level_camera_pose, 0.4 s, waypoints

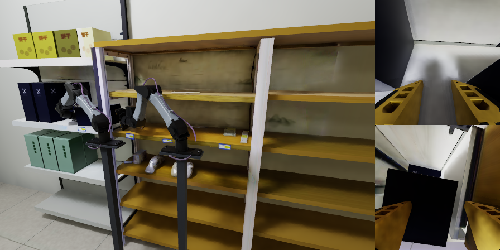R -481 302 1283, -71 4 70, 18 97 13, 91. L -804 343 1444, 42 41 81, 91 -14 -40, 45. Camera 359, 0 26 96, 100 0 0
R380575571429504570518597513091 L299586611542541581591486460045

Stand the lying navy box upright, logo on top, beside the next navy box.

R374567569424495565505599513093 L306586610549539578587475458047
